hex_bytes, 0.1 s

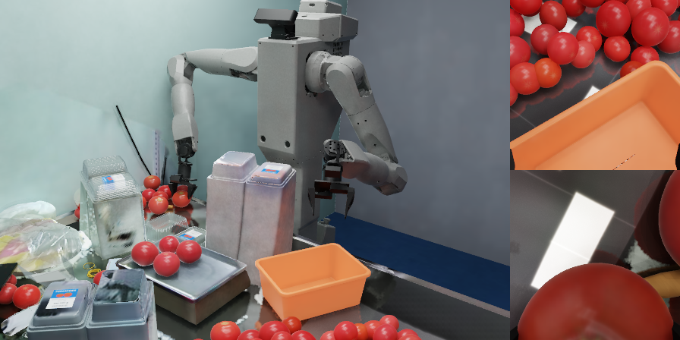R -319 865 2011, -12 95 -30, -97 -4 25, 65. L 218 622 1340, -14 63 -76, -99 -2 16, 89. Base. Head 0 54. Camera 913, 0 34 94, 100 0 0

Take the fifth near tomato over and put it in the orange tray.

8578147387F682A7DB65D84D80570678983387302A800800800800800
